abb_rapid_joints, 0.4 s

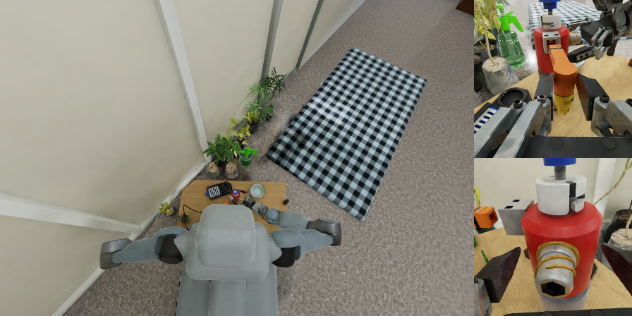R joints -40 34 -58 98 34 29 4, 328 -21 228, 50 83 -26, 86 -52 0, 90. L joints 82 -27 30 -112 -15 -28 -20, 227 63 261, 65 -71 -26, -74 -67 -1, 24. Camera -4 -20 1557, 42 -1 -91, 2 -100 2
T_ROB_R: MoveAbsJ [-39.7,33.8,-58.0,97.5,34.2,28.6,4.3], vmax, fine, tool0;
T_ROB_R: g_MoveTo 89.8;
T_ROB_L: MoveAbsJ [81.7,-26.6,30.1,-111.6,-15.1,-28.5,-20.2], vmax, fine, tool0;
T_ROB_L: g_MoveTo 23.5;

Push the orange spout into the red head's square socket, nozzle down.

T_ROB_R: MoveAbsJ [-40.1,35.1,-56.9,96.9,34.1,27.4,4.5], vmax, fine, tool0;
T_ROB_R: g_MoveTo 50.1;
T_ROB_L: g_MoveTo 0.0;
